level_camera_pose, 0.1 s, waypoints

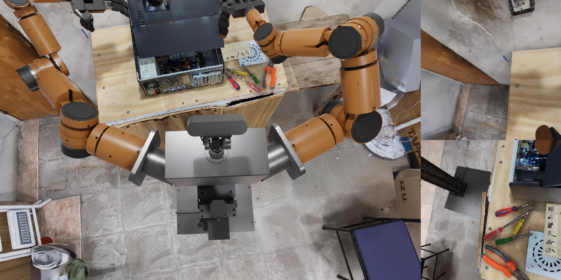R 76 962 794, -20 94 -28, -39 -34 -86, 150, tips -94 -46 167, -177 -202 126, -161 -231 111, -38 -91 42, -19 -109 36. L -493 939 816, -38 92 7, 49 13 86, 147, tips -94 47 167, -174 201 127, -151 226 124, -36 90 44, -18 109 35. Camera 1280, -1 96 27, 100 1 0
R519740448480594472461466414150t500500500i500500500m500500500r500500500l500500500 L377735454462592507549513586147t500500500i500500500m500500500r500500500l500500500

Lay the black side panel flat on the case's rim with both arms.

R517742443480594471461466414150m500500501l500500499 L375739450463593502549518585151m501499501l500500499
